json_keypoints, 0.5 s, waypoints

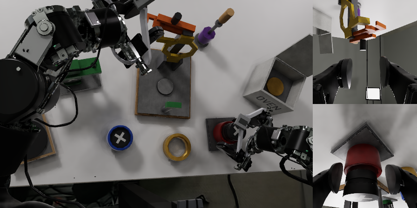R 190 -169 42, 26 35 -90, -80 60 1, 76. L 377 93 259, 47 -75 -47, 85 53 0, 45. Camera 145 200 707, 17 -25 -95, -2 -97 25
{"right": {"points": [158.6, -211.4, 149.3, 228.3, -197.8, 41.3, 151.7, -139.9, 41.8]}, "left": {"points": [321.4, 182.8, 315.5, 405.0, 110.4, 258.8, 349.8, 75.9, 258.8]}}

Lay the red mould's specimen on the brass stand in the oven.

{"right": {"points": [161.1, -209.9, 189.2, 229.7, -201.2, 79.9, 153.0, -142.5, 79.1]}, "left": {"points": [321.4, 182.8, 315.5, 405.1, 110.4, 258.9, 349.7, 75.8, 258.8]}}
